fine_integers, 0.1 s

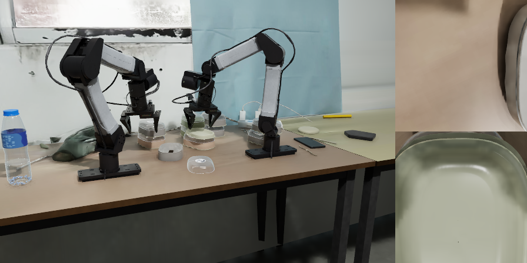R 200 -90 95, 21 8 -97, 18 -98 -4, 98. L 156 160 108, 21 -15 -97, -39 -92 5, 97. Camera -1132 434 429, 90 -35 -25, -36 -93 0
20027,-9027,9503,-30458,-2749,-3348,9820,15626,16036,10768,29591,-5945,3648,9744

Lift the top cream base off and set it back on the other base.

19973,-8985,8614,-30662,-2763,-3006,9820,15626,16036,10768,29594,-5922,3647,9814
